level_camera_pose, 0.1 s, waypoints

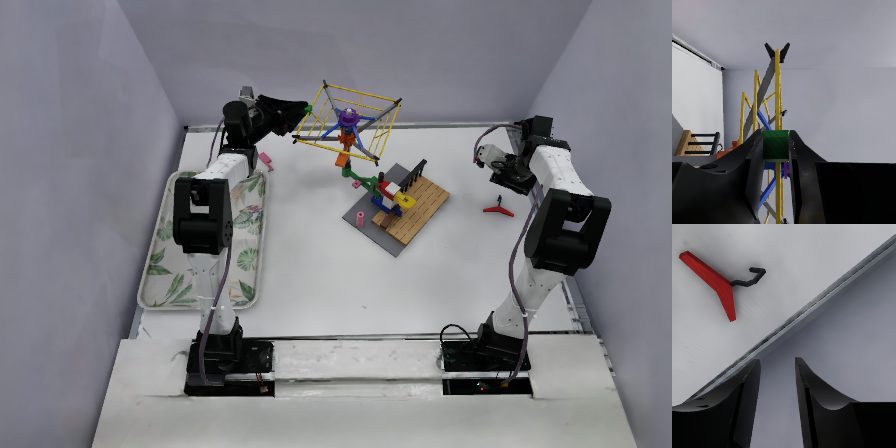R 506 841 608, 12 92 37, 44 -39 81, 29. L -90 698 756, 65 -1 76, -1 -100 -1, 18. Camera 959, 0 87 50, 100 0 0
R626710402512592537544461581029 L478674439565499576499400499018

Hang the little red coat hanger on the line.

R626719398508596526547474584030 L478674439565499576499400499000
